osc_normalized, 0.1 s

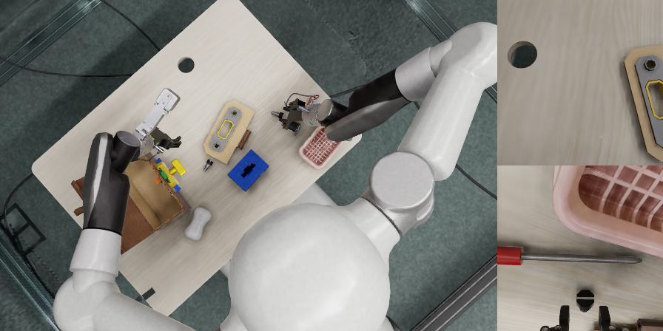R 280 -257 40, 39 20 -90, -47 88 -1, 28. L 463 28 104, 6 -40 -92, -98 -19 1, 69. Camera 182 -22 1421, 5 -4 -100, -67 -74 0

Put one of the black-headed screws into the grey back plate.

[0.005, 0.003, -0.020, 0.000, 0.000, 0.000, 0.19, 0.000, 0.000, 0.000, 0.000, 0.000, 0.000, -0.99]
